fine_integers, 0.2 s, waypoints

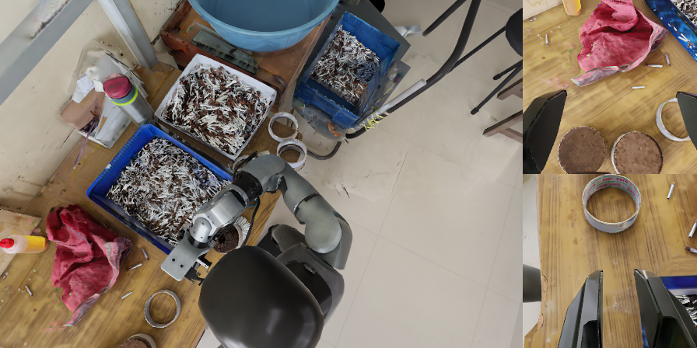R 194 102 105, -7 70 -71, 99 10 1, 21. L 215 364 205, 71 -34 -62, -40 -92 4, 82. Camera 92 -36 794, 16 -20 -97, -75 -66 1
19361,10240,10518,-16559,-18427,-6954,2124,21451,36433,20479,25974,-5064,12475,8175

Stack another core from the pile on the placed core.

22397,2378,11061,-19219,-15439,-8692,2690,21457,36407,20491,25975,-5086,12475,8180
